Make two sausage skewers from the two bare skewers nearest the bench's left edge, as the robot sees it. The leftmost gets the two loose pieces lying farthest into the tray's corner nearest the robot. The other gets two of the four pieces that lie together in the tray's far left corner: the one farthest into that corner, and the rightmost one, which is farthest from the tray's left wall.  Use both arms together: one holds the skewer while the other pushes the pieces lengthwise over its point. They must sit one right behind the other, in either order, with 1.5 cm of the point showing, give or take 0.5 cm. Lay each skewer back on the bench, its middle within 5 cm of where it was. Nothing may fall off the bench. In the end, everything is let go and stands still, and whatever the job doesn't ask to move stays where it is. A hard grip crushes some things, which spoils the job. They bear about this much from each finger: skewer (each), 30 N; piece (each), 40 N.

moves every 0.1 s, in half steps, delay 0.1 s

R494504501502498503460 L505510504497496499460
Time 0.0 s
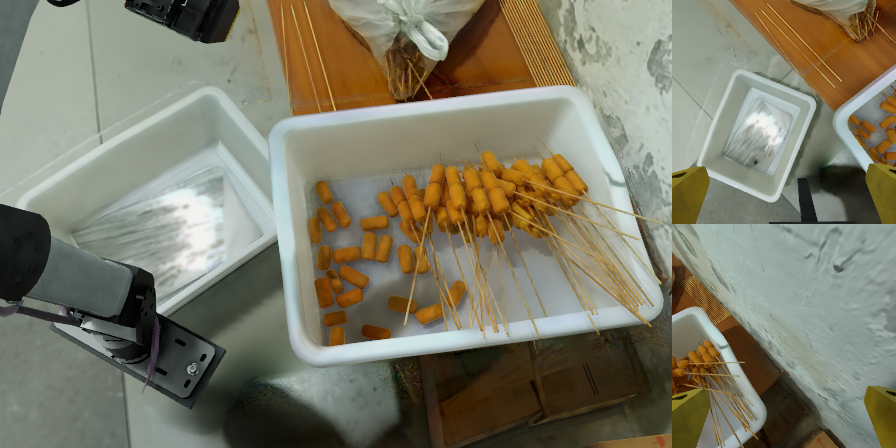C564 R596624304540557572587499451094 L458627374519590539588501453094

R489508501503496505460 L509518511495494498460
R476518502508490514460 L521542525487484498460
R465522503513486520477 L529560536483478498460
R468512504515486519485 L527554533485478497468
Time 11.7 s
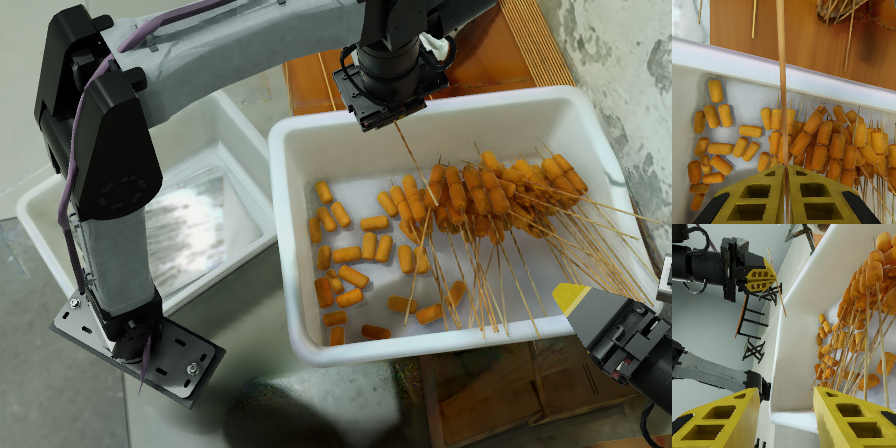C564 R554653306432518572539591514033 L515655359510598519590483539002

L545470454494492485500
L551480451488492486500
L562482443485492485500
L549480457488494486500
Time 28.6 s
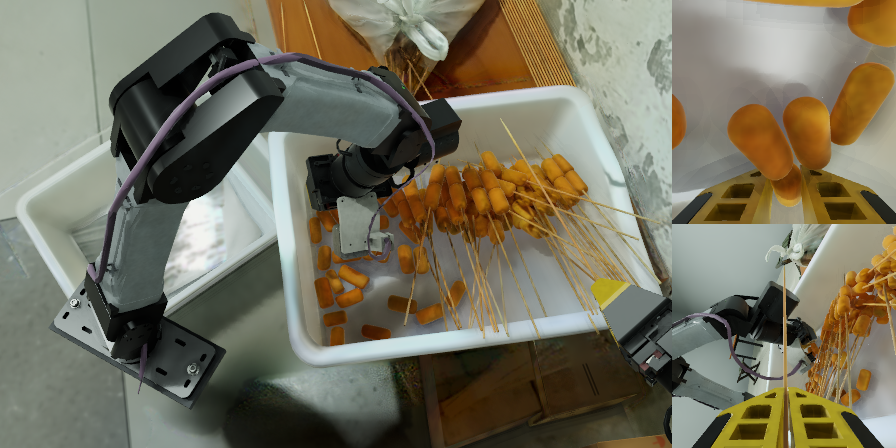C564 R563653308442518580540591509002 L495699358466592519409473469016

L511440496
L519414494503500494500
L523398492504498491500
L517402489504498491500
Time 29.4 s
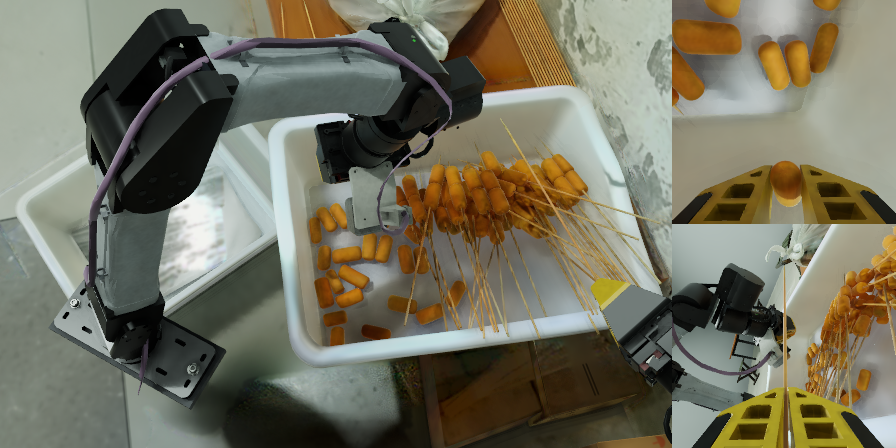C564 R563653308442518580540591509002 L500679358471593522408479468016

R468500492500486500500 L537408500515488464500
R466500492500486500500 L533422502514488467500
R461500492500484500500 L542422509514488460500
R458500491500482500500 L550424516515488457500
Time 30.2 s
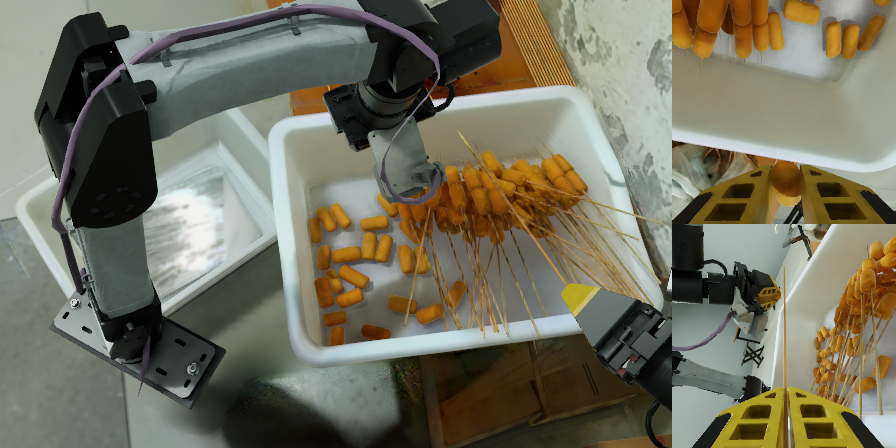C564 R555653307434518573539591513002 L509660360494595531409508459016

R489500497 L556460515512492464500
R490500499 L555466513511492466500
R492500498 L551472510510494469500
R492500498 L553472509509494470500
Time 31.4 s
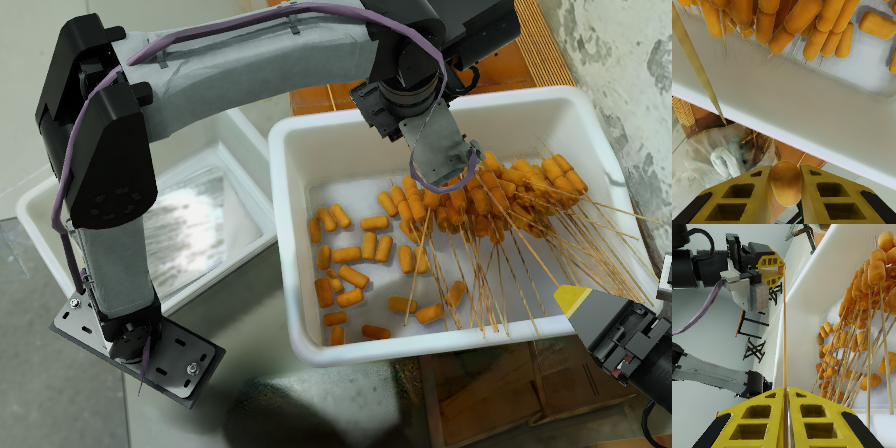C564 R553653306432518571539591514002 L520657363511592537415528455016

L532482505505498484500
L530484504505498484500
L528484505503498485500
L528484505503498485500
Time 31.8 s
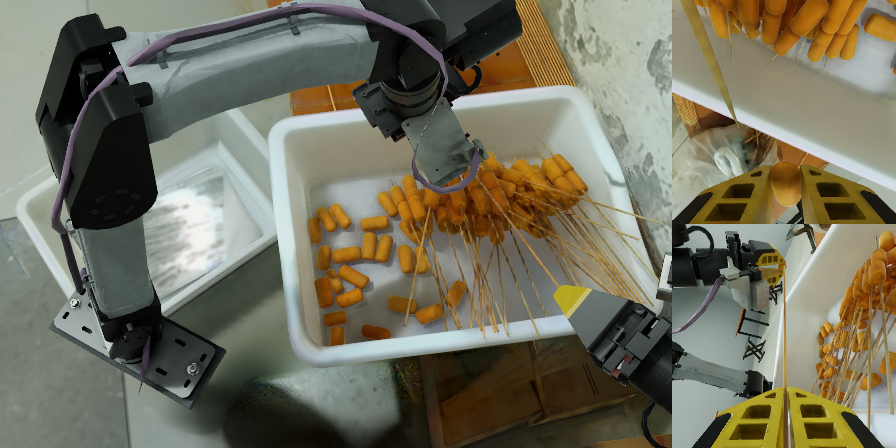C564 R553653306432518571539591514002 L521657363512592538416530455016

L524484503504498486500
L517488502504500491500
L510492501502500495500
L503494501
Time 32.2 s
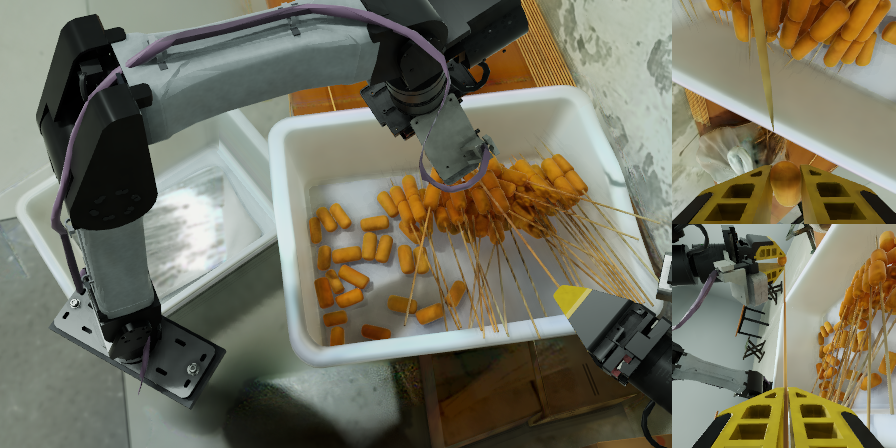C564 R553653306432518571539591514002 L523656364517591539418534455015

L499496503
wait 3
L502500495
L505502493
L508504489
L508504486
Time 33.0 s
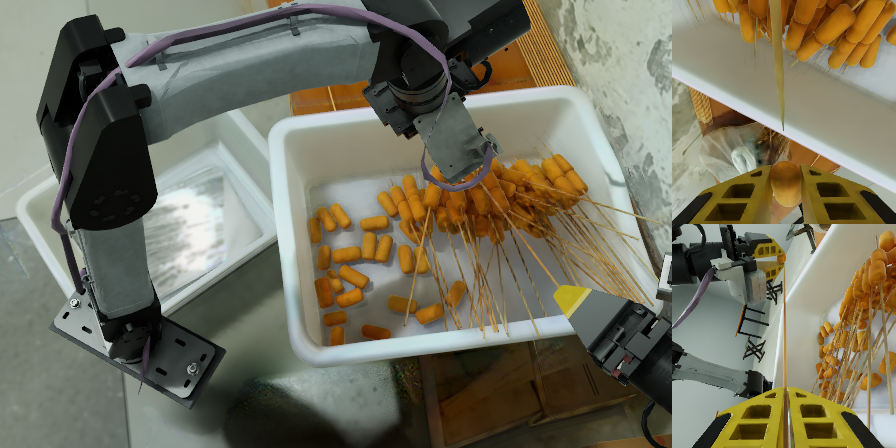C564 R553653306432518571539591515002 L524655363518590539418536455015

L510506485
L508506486
L506508490
L502510495
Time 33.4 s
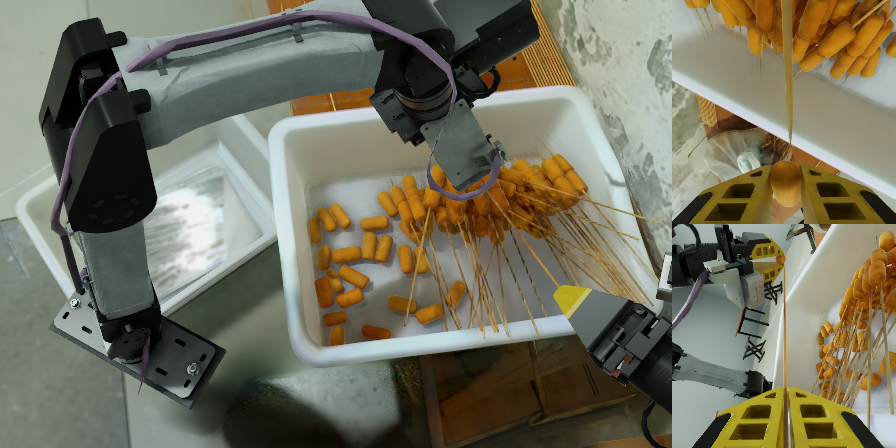C564 R553653306432518571539591515002 L526654361520590539418537456015

L496512497
L496512500501498506500
L496514500499498507500
L496514500499498507500
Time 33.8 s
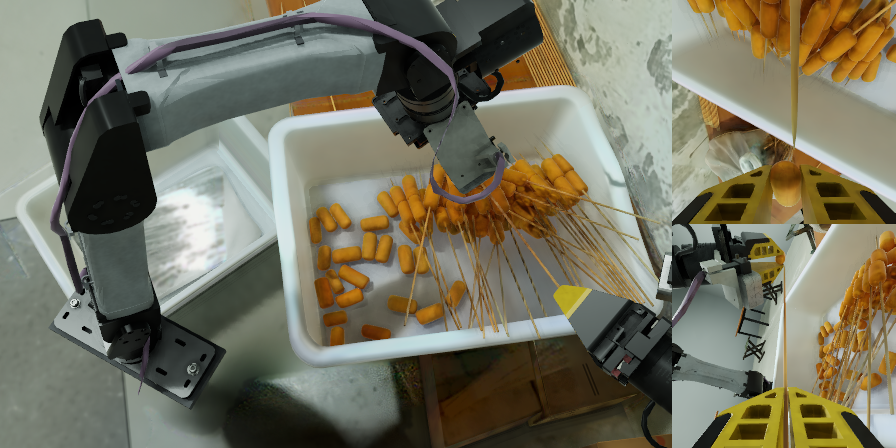C564 R553653306432518571539591515002 L527654360520590539419538455015

L494514501499498507500
L494512501501500506500
L496508500
L496506500
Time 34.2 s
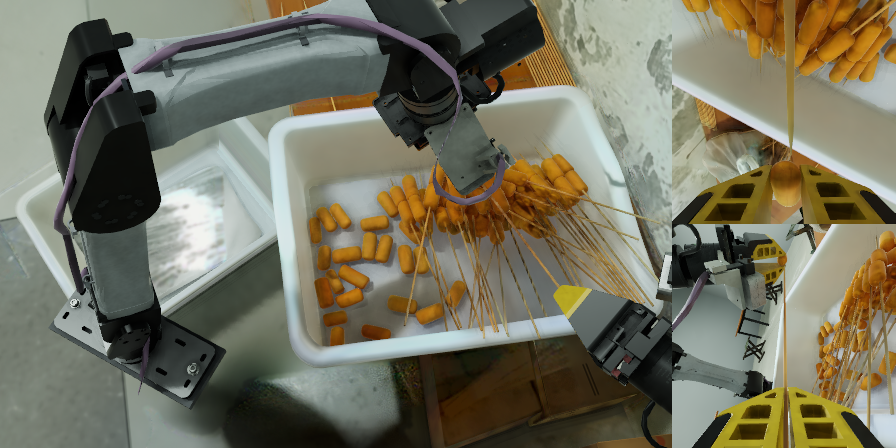C564 R553653306432518571539591515002 L527655360519590539419536455015

L497506499
L497506499
L497506499
L497506499
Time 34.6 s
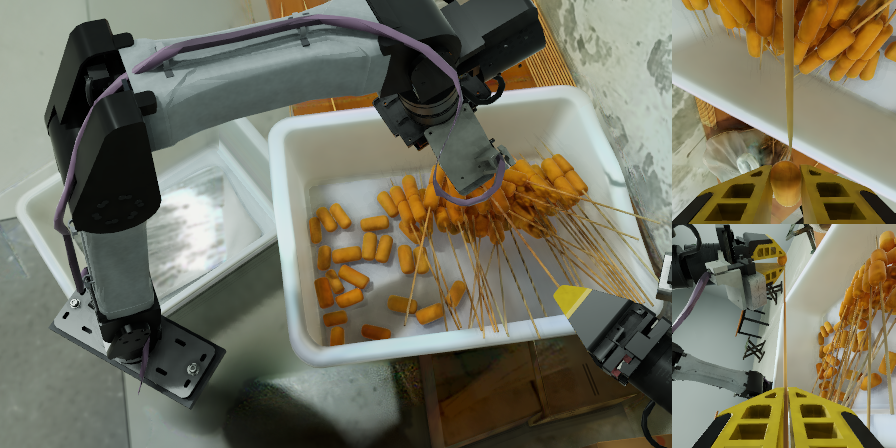C564 R553653306432518571539591515002 L527655360518590539418536455015

L497506499
L497506499
L497504499
hold
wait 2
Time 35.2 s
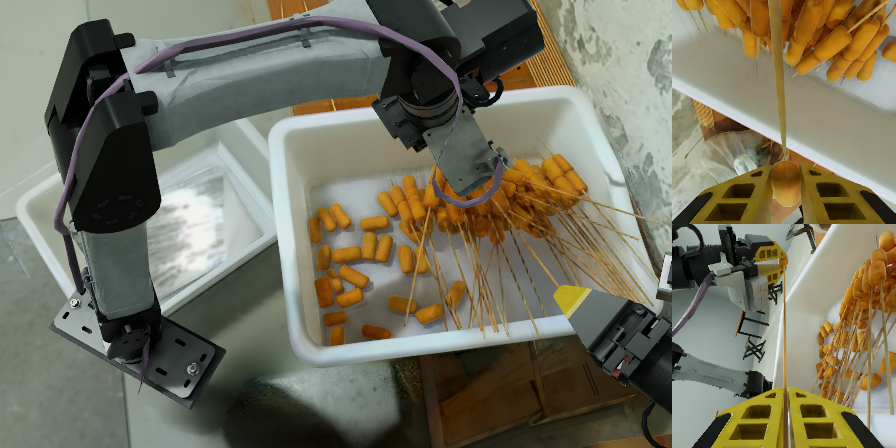C564 R553653306432518571539591515002 L526656360517590539418535455015

hold
L502498499
L503498496
L506498490
L508498486
L512498477
L513498474
L516496471
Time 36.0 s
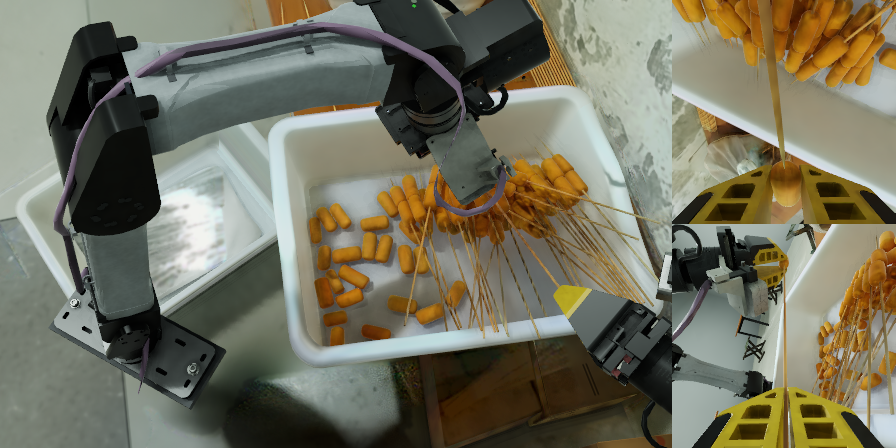C564 R553653306432518571539591515002 L528656357518590539417535457015

L519494469
L521490468499494498500
L522486469500494496500
L517486477500492496500
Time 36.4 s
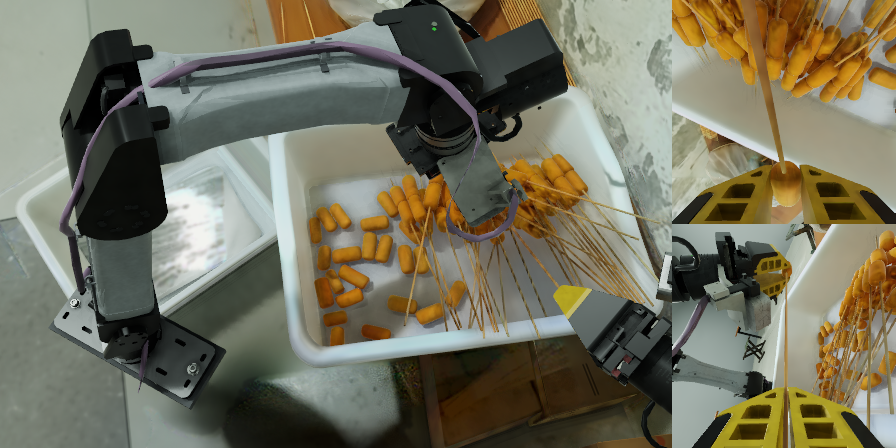C564 R553653306432518571539591514002 L530657352517591538416533458015

L514486481500492496500
L515486482500494496500
L515486482500494496500
L515486482500496496500
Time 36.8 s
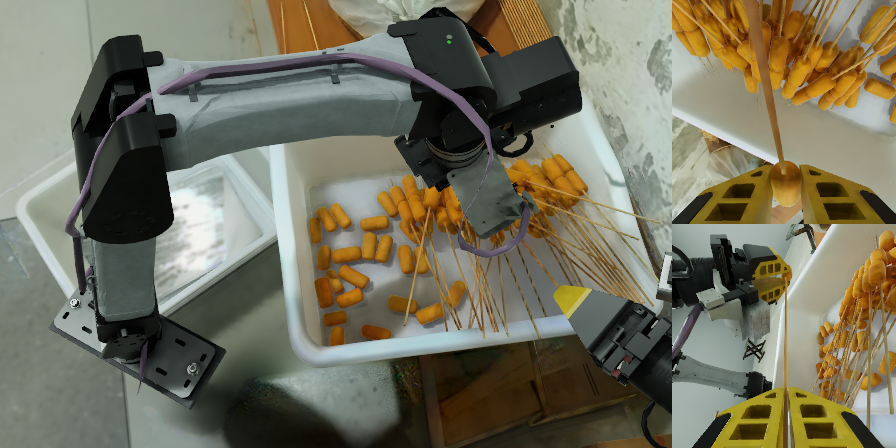C564 R553653306432518571539591514002 L532656349516591539416533457015

L514486488499496494500
L512488489499496494500
L514488488500496496500
L514488488500496496500
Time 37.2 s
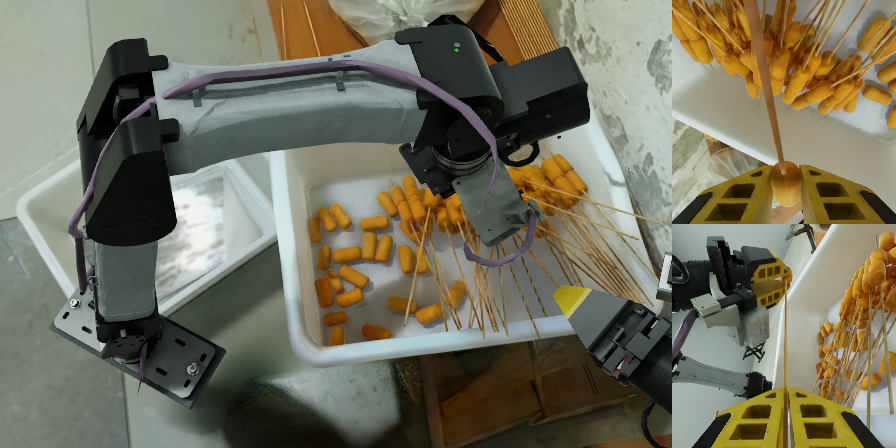C564 R553653306432518571539591514002 L533656346516591539417534456015

L511488491500496496500
L509488495500496496500
L506488499500496496500
L506488499500496496500
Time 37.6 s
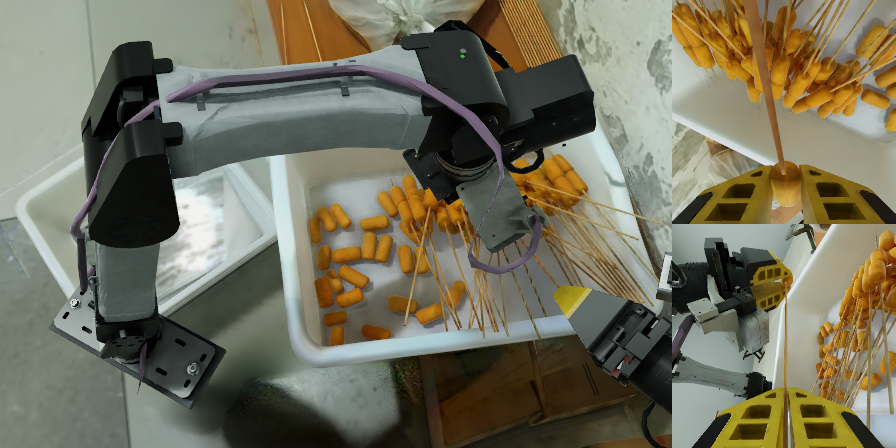C564 R553653306432518571539591514002 L533656345516591539417534456015

L507488501500496496500
L506488499
L504492500
hold
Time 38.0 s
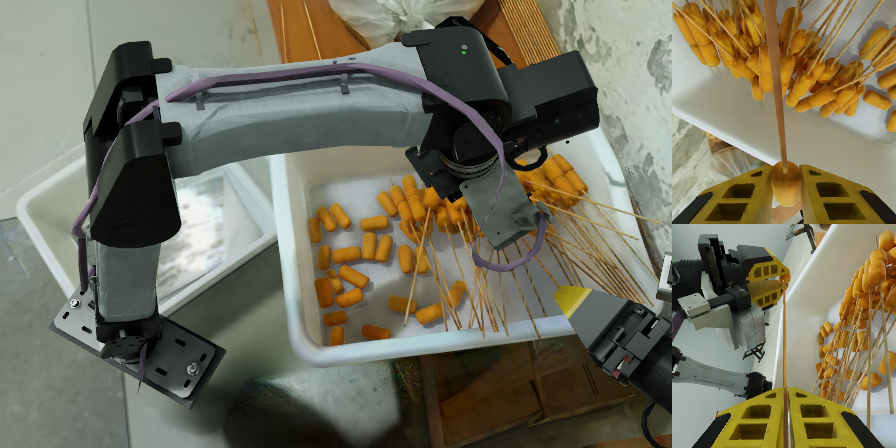C564 R553653306432518571539591514002 L534655345517590539418535455015

hold
hold
L500500500500500500514
L500500500500500500507
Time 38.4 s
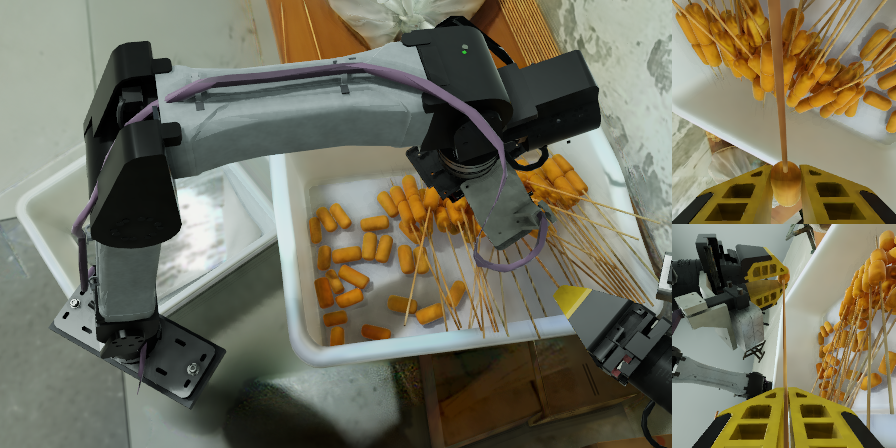C564 R553653306432518571539591514002 L534655345517591539418535455020

hold
hold
hold
hold
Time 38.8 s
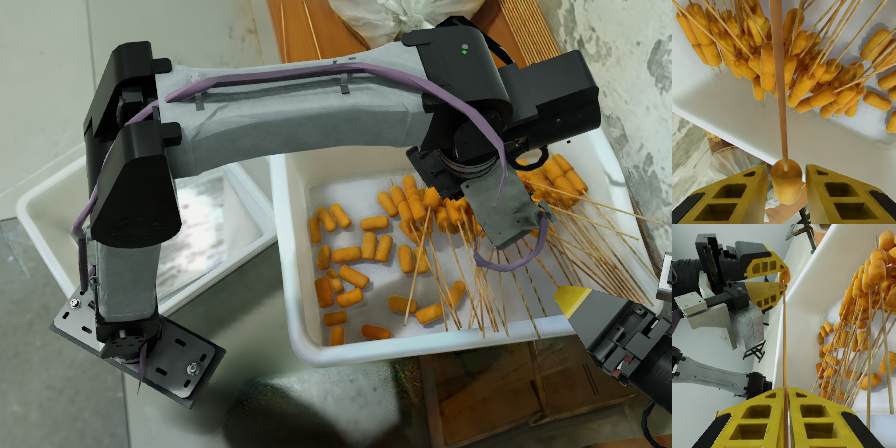C564 R553653306432518571539591514002 L534655345517590539418535455022

hold
L499494498
L497488495
L488476486
L479466479497500504500
L454460475489502509500
L432454476484502513500
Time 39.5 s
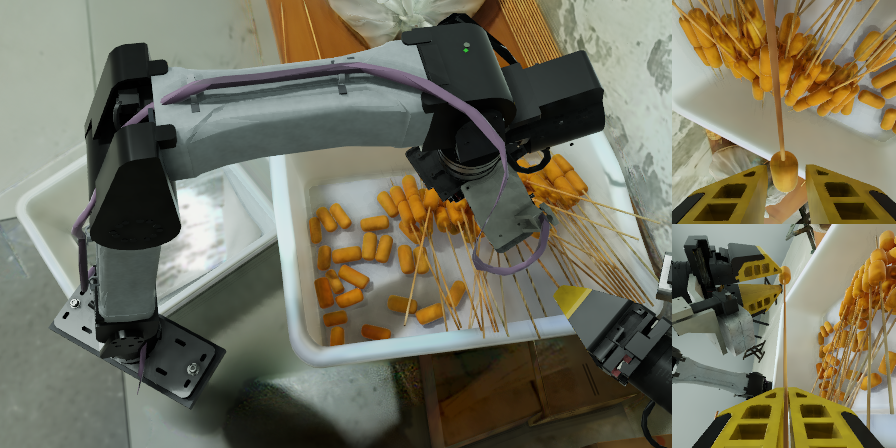C564 R553653306432518571539591514002 L533651343516591538417534455022

L409476489476502518500
L395490501470502521500
L405494510473502517500
L410516516472506520500
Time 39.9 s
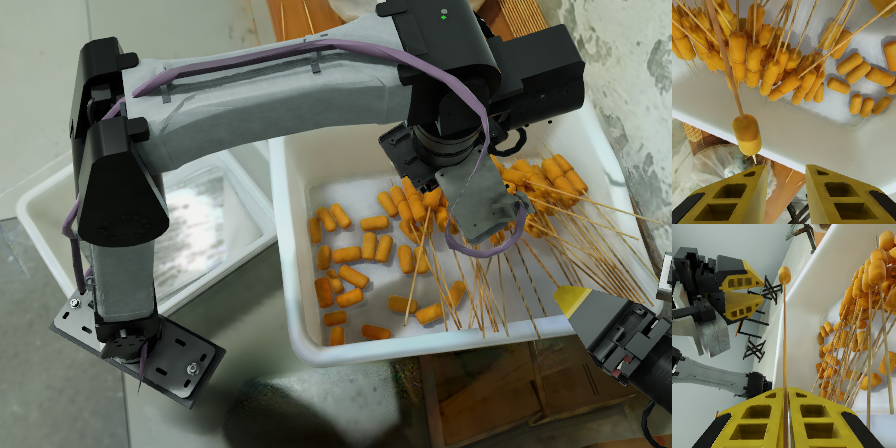C564 R553653306432518571539591514002 L522649344508595529416523450022

L419534515469510522500
L422544520466510521500
L428554519466510521500
L437564510465512519500
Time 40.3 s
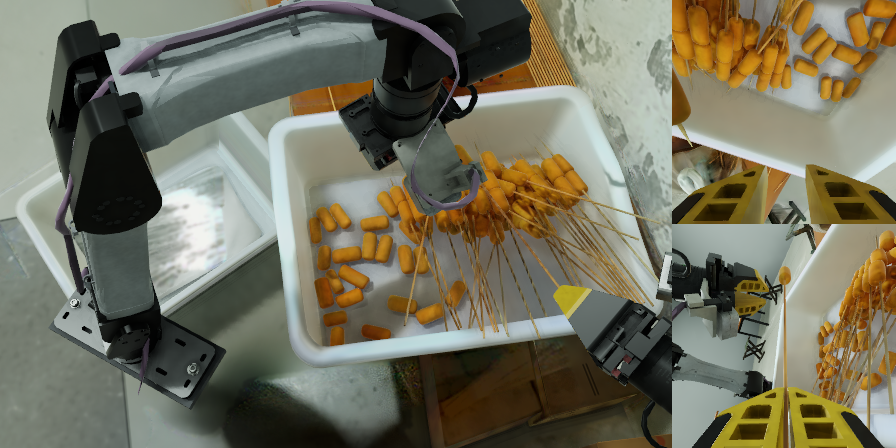C564 R553653306432518571539591514002 L511654350498599517415507448022

L445570501465514519500
R503500501 L456584495467514518500
R505500502500502500500 L466592492469512515500
R505500502 L472594491473510513500
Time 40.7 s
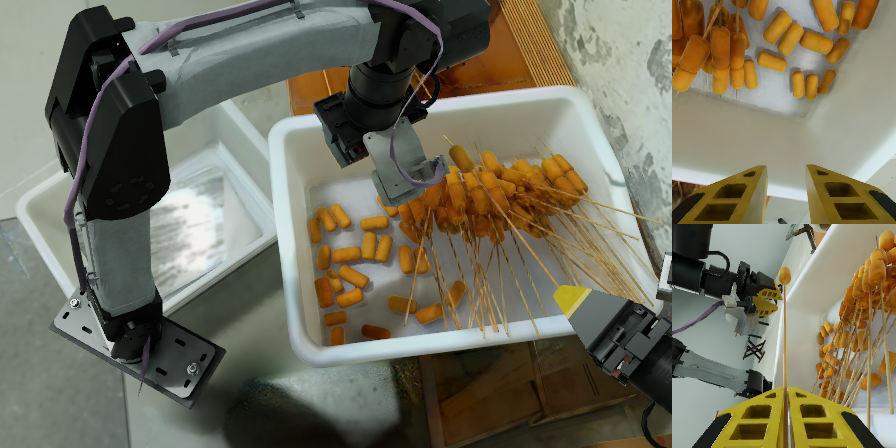C564 R553653306432518571539591514002 L505664352490599505414494450022

R504500500 L483568491479508507500
R508500502500504500500 L490558494483506503500
R513500502500506500500 L492550493487504501500
R515500503500506500500 L488552491487504501500
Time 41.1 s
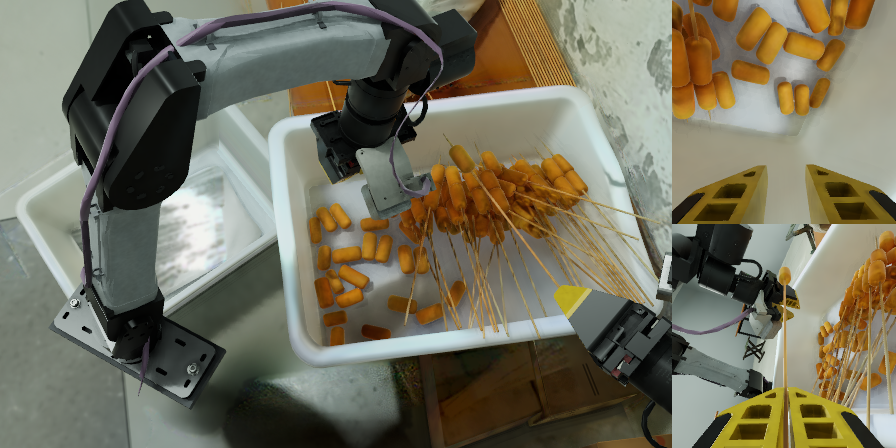C564 R554653306432518571539591514002 L503674352485599498413486453022

R515500503500506500500 L488550491488504502500
R513500502 L488542491488504502500
R508500502500504500500 L491530491489502501500
R510500501500504500500 L490526490489502501500
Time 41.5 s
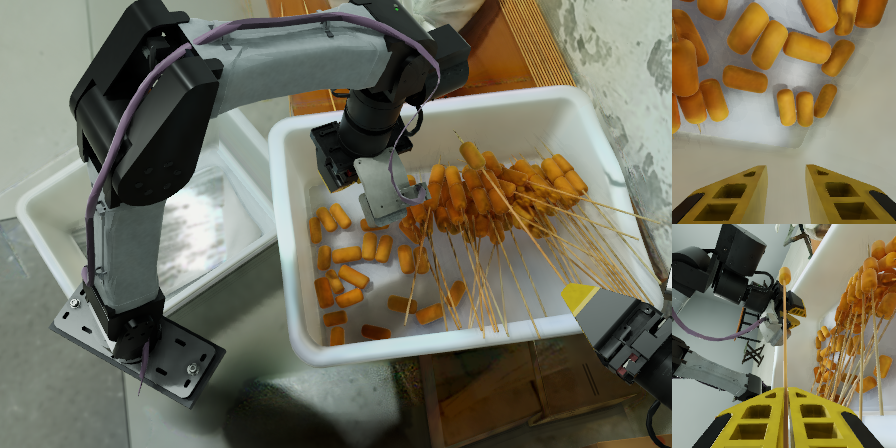C564 R555653307434518573539591513002 L502680353484599496413484454022

R513500502500506500500 L489526488489502501500
R516500505500508500500 L486530487489502501500
R518500504500508500500 L485532485490502503500
R518500504500508500500 L486524487490502503500
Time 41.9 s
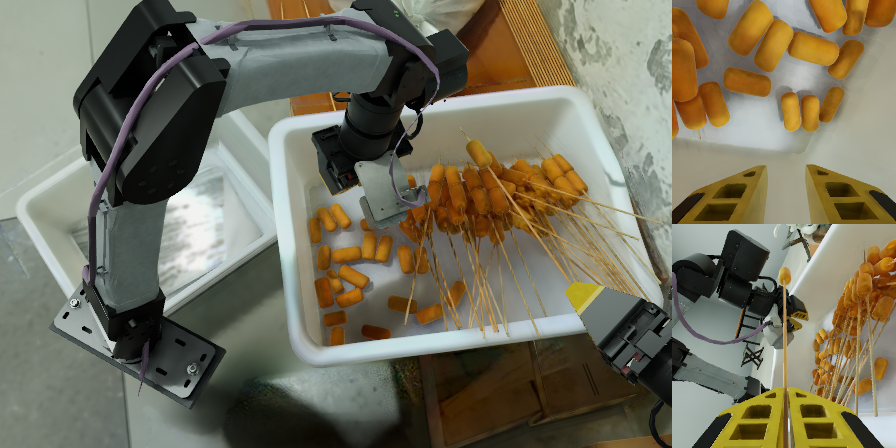C564 R557653307435518574539591513002 L502682353484599496413484454022

R516500505500508500500 L488518486490502503500
R511500503 L488512486490502503500
R508500502 L486512487490502503500
R507500501 L486510487490502503500
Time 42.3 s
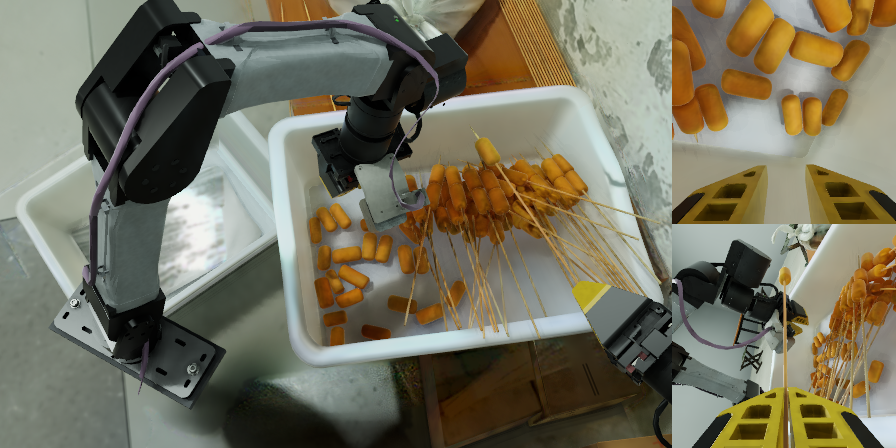C564 R558653307437518575540591512002 L502684353484599496413484454022

R507500501 L485510485490502503500
R505500502 L486510487490502503500
L490506490494500501500
L494502494
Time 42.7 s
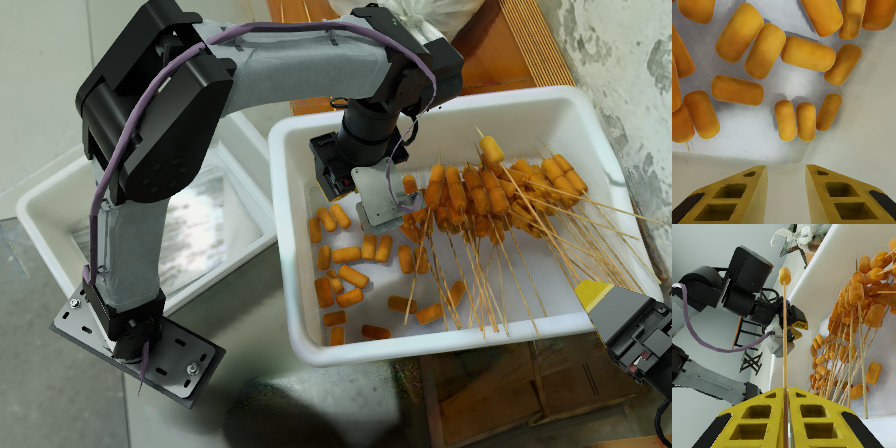C564 R559653308438518576540591511002 L501685352484598493412482455022

L496500497
hold
hold
hold
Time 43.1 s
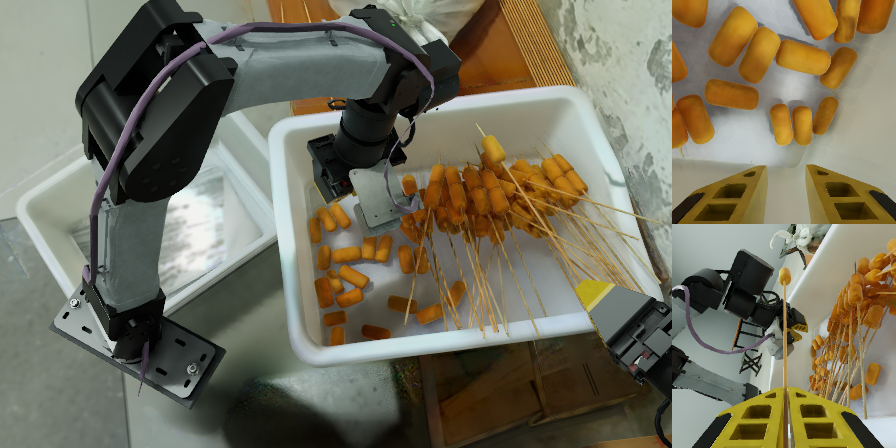C564 R559652308438518577540591511002 L501685351483598492412482455022

hold
L500504500498500501500
L501512497494498501500
L501528497489498501500
L500540496487498501500
L502544495487498501500
L505530497491498500500
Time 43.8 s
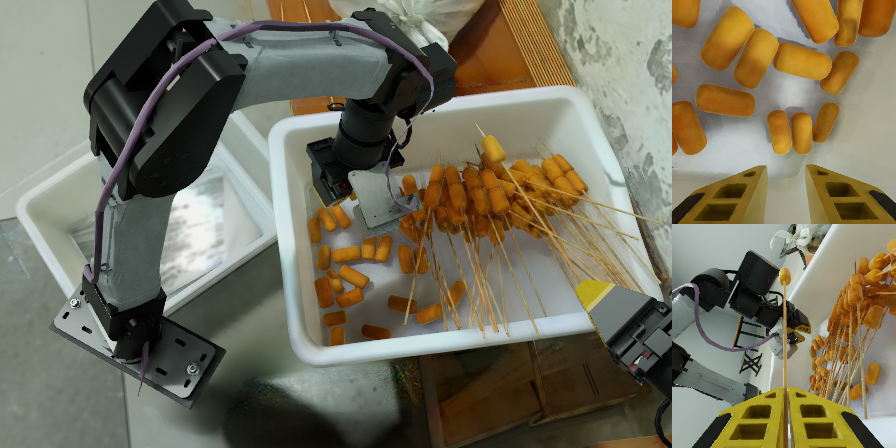C564 R559652308438518577540591511002 L500690351482597486414478455022

L509524500495500498500
L507522501
L507522501496500497500
L504526500
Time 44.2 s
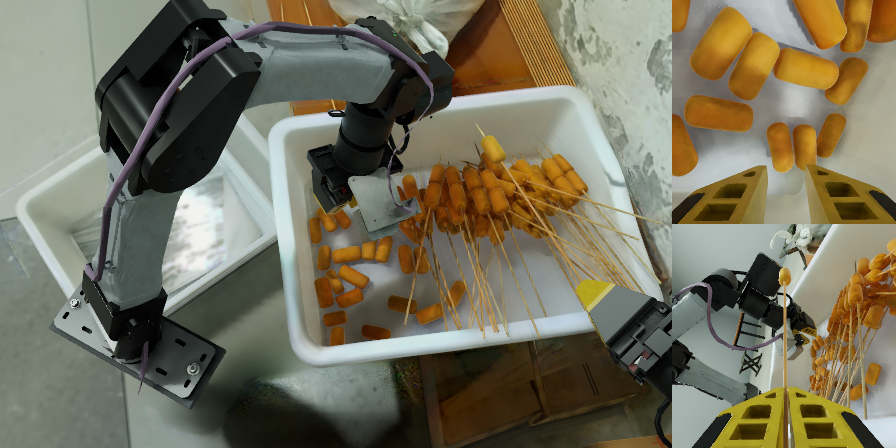C564 R559652308438518577540591511002 L500692350482597484414477455022

L505524502
L504524503
L504522503
L503518501
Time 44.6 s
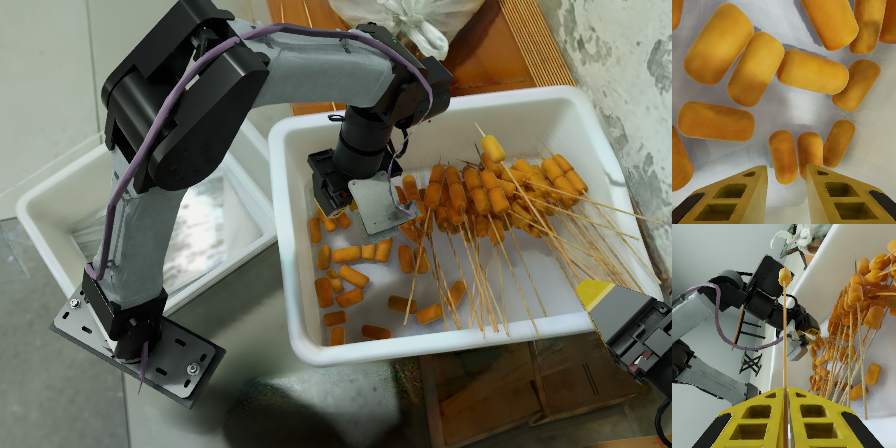C564 R559652308438518577540591511002 L500695350483597483414477455022

L503514501
L504510500
L504508500
L503508501
